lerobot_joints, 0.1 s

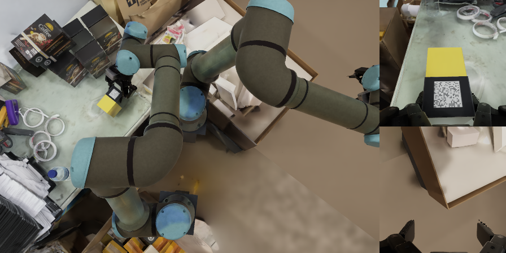R joints -97 -68 84 -96 -71 -40, -613 -359 186, 13 -35 -93, 51 -78 36, 88. L joints 7 -64 92 274 -66 -327, 307 -234 97, 34 55 -77, 85 -52 0, 60. Camera -33 43 1172, 2 -17 -99, -99 -13 0
{"right_j1.pos": -97.0, "right_j2.pos": -68.1, "right_j3.pos": 83.8, "right_j4.pos": -96.4, "right_j5.pos": -71.2, "right_j6.pos": -40.2, "right_grip.pos": 100, "left_j1.pos": 7.5, "left_j2.pos": -63.5, "left_j3.pos": 92.2, "left_j4.pos": 273.8, "left_j5.pos": -66.1, "left_j6.pos": -327.1, "left_grip.pos": 69}

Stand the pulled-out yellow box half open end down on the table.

{"right_j1.pos": -97.0, "right_j2.pos": -68.1, "right_j3.pos": 83.8, "right_j4.pos": -96.4, "right_j5.pos": -71.2, "right_j6.pos": -40.2, "right_grip.pos": 100, "left_j1.pos": 8.2, "left_j2.pos": -66.2, "left_j3.pos": 90.2, "left_j4.pos": 274.6, "left_j5.pos": -68.7, "left_j6.pos": -326.2, "left_grip.pos": 69}
